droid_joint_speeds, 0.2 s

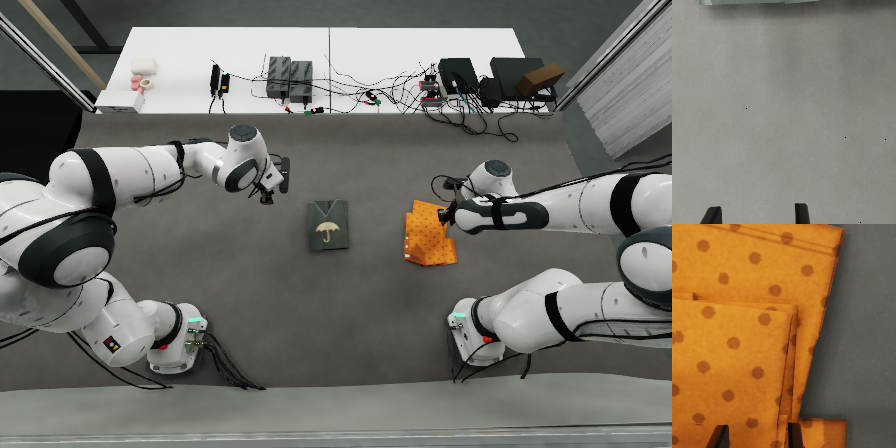R joints 34 -10 -28 -163 -10 152 20, 349 -463 97, -3 0 -100, -5 -100 0, 32. L joints -45 9 10 -129 -1 139 56, 440 218 150, 0 0 -100, -100 0 0, 39. Camera -63 -5 1060, 39 -2 -92, -2 -100 2

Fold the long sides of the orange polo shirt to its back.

[0.03, 0.03, -0.01, 0.01, 0.04, 0.01, -0.03, 0.64, 0.00, 0.00, 0.00, 0.00, 0.00, 0.00, 0.00, 0.56]
